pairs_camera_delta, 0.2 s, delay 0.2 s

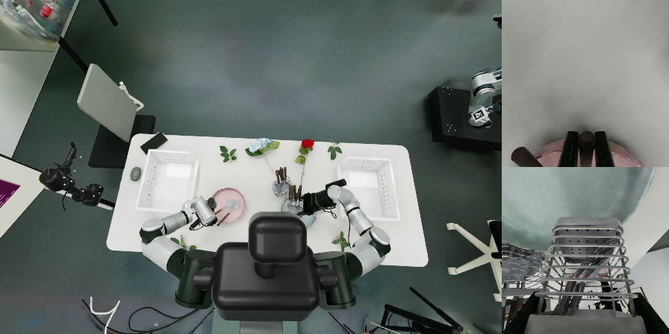R 261 209 1301, -66 34 67, -15 81 -57, 78. L -232 284 1373, -2 37 93, -64 -72 27, 13. Camera 1434, 0 -35 -94

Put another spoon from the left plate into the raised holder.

R: rotation rx=+0.0 ry=+0.1 rz=+0.1 grip=-41 | L: position x=+4 y=-9 z=-39 rotation rx=-0.4 ry=+0.7 rz=+4.4 grip=-13
